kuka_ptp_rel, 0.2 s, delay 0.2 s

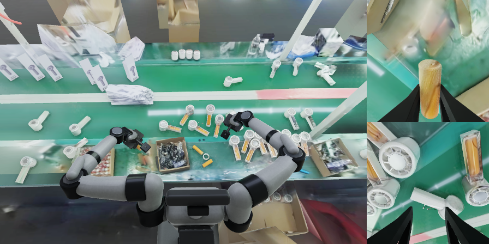R joints -72 54 -79 -88 -32 -17 -58, 483 -260 139, 20 -16 -97, 60 80 -1, 39. L joints -54 80 -64 -111 -20 -14 -65, 369 306 129, -1 1 -100, -80 61 1, 22. Camera -100 47 1196, 51 -1 -86, -1 -100 1

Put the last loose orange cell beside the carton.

R: GRIP(40.3)
L: PTP_REL {A1 0.28, A2 -1.70, A3 0.37, A4 0.54, A5 0.43, A6 0.52, A7 -0.41}
L: GRIP(0.0)
